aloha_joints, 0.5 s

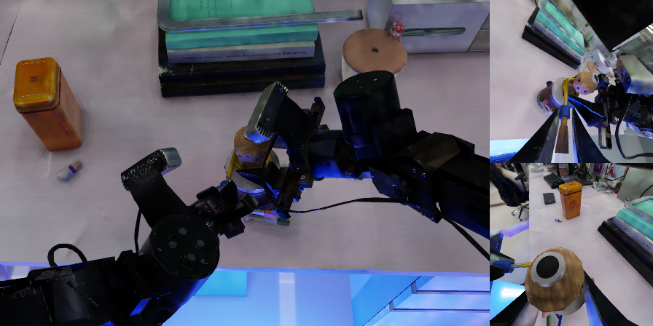R joints 32 92 54 1 -34 -21, 316 -4 125, 28 81 -52, 94 -34 -3, 50. L joints -61 75 39 5 -37 -68, 252 32 153, 82 -34 -45, 7 -73 68, 14. Camera 6 3 682, 48 1 -88, 0 -100 -1
[-1.058, 1.316, 0.688, 0.083, -0.649, -1.179, 0.16, 0.564, 1.602, 0.948, 0.013, -0.588, -0.365, 0.57]

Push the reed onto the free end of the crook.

[-1.034, 1.341, 0.697, 0.106, -0.629, -1.161, 0.08, 0.563, 1.602, 0.948, 0.013, -0.587, -0.365, 0.49]
